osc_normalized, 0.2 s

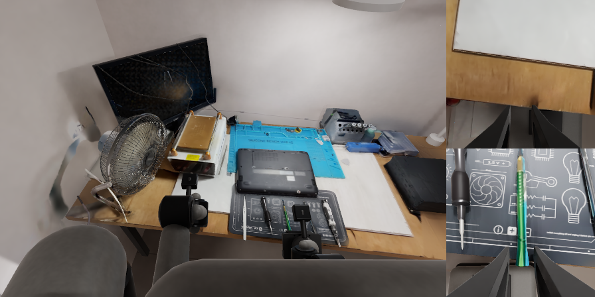R 342 -150 19, 61 0 -79, 0 -100 0, 23. L 384 152 75, 44 1 -90, 0 -100 -1, 20. Base. Camera 65 59 690, 70 0 -72, 0 -100 0

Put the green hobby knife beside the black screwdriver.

[0.007, -0.005, 0.045, 0.002, -0.004, -0.004, 0.46, 0.000, 0.000, 0.000, 0.000, 0.000, 0.000, 0.55, 0.000, 0.000, 0.000]
